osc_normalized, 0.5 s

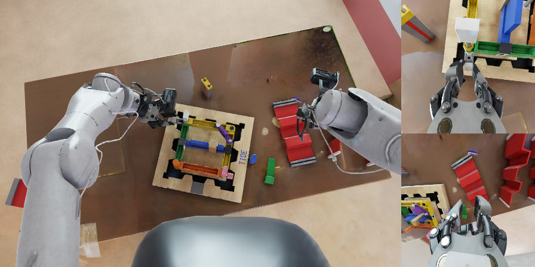R 498 -290 171, 30 0 -95, -22 -97 -7, 27. L 508 128 67, -4 -70 -71, -100 5 0, 16. Camera 190 16 1005, 28 1 -96, 4 -100 0

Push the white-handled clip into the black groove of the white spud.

[-0.103, 0.430, -0.009, 0.144, 0.151, -0.522, 0.56, 0.000, 0.000, 0.000, 0.000, 0.000, 0.000, 1.00]
